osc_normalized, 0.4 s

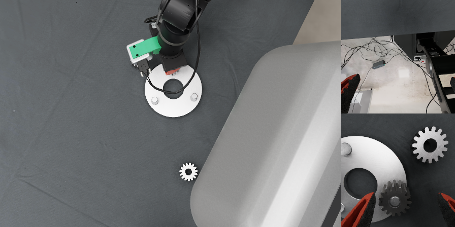R 339 -174 60, 13 15 -98, 71 -70 -1, 65. L 131 236 180, -29 1 -96, -13 -99 3, 97. Camera 211 56 924, 7 -14 -99, -90 -44 0

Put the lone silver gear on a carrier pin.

[0.182, 0.038, -0.026, 0.010, 0.017, -0.796, -0.36, 0.000, 0.000, 0.000, 0.000, 0.000, 0.000, -1.00]
